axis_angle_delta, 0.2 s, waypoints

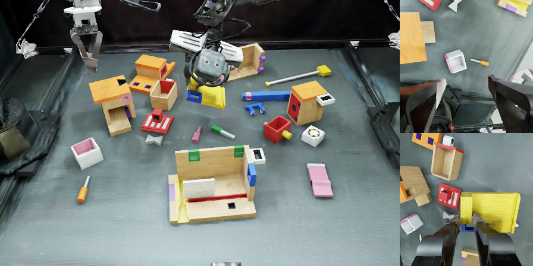R 79 40 124, 3 33 -94, 0 -94 -33, 16. L 24 239 212, -34 -8 -94, -87 -36 35, 50. Camera -562 8 586, 72 3 -70, 1 -100 -3

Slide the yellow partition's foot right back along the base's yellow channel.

right position: -3.1 -0.3 2.2; rotation: 1.00 -0.05 0.05 7.2; gripper: 0.0
left position: 0.9 -2.2 0.5; rotation: -0.14 0.71 0.70 8.1; gripper: 5.0
